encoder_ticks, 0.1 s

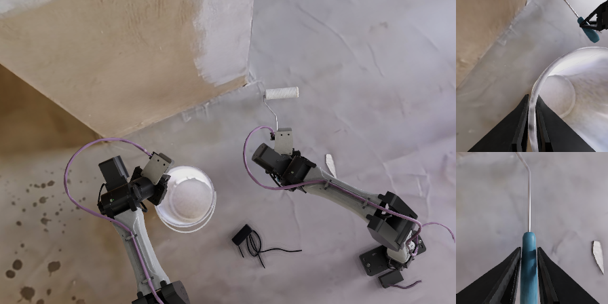R joints 33 120 90 -44 22 51, 417 -112 83, 41 -18 -89, -36 -93 2, 24. L joints 2 128 122 -73 33 54, 476 230 177, 17 -54 -82, -84 -52 16, 9. Camera 292 116 1273, 16 -7 -98, -40 -92 0
2429,3416,3075,1542,2300,2630,24,2067,3506,3433,1220,2422,2660,9

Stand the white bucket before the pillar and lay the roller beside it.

2487,3407,3070,1553,2294,2613,0,2117,3467,3387,1276,2398,2615,0
